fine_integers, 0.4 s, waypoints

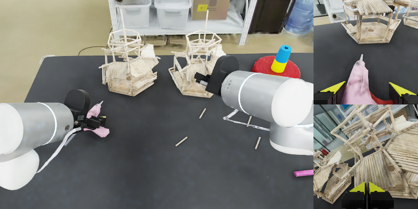R 719 -82 110, 76 39 -51, 6 -84 -54, 3. L 628 261 34, 66 -26 -71, -37 -93 0, 65. Camera 94 41 690, 67 2 -74, 0 -100 -2
71918,-8195,11038,-23340,2475,-11151,301,62830,26075,3383,27320,-5219,11284,6527

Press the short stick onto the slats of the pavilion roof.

71938,-8208,11056,-23448,2431,-11143,44,62773,26494,2208,27378,-5217,11246,2392
